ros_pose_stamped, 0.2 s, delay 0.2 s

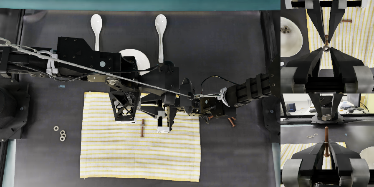R 2 26 102, -1 100 3, 100 1 -1, 4. L 2 35 163, -1 -13 -99, -100 0 1, 12. Camera -162 6 797, 27 1 -96, 2 -100 -1
right_pose: {position: {x: 0.0015, y: 0.0256, z: 0.1022}, orientation: {x: -0.494, y: -0.491, z: -0.503, w: 0.512}}
right_gripper: {position: 0.0043}
left_pose: {position: {x: 0.0024, y: 0.0350, z: 0.1635}, orientation: {x: 0.707, y: -0.704, z: 0.042, w: 0.048}}
left_gripper: {position: 0.0118}

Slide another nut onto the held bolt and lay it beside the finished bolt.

right_pose: {position: {x: 0.0015, y: 0.0256, z: 0.1023}, orientation: {x: -0.494, y: -0.490, z: -0.503, w: 0.512}}
right_gripper: {position: 0.0000}
left_pose: {position: {x: 0.0024, y: 0.0347, z: 0.1549}, orientation: {x: 0.708, y: -0.705, z: 0.034, w: 0.040}}
left_gripper: {position: 0.0000}
